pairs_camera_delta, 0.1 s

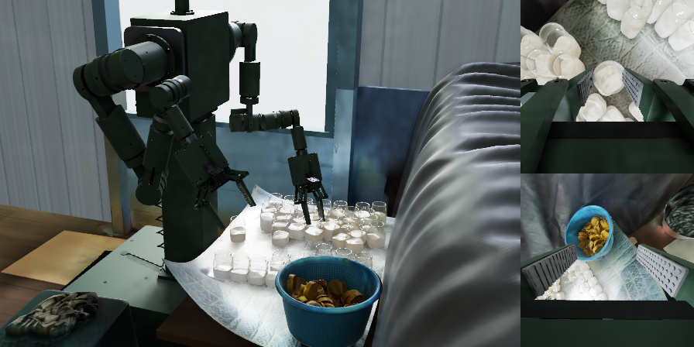R -51 107 1482, 53 84 12, -75 53 -40, 85. L 180 150 2010, 19 98 -4, -88 16 -44, 44. Camera 931, 0 -94 -34

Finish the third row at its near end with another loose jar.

L: position x=+0 y=-1 z=-2 rotation rx=-0.1 ry=+0.1 rz=-0.1 grip=-6
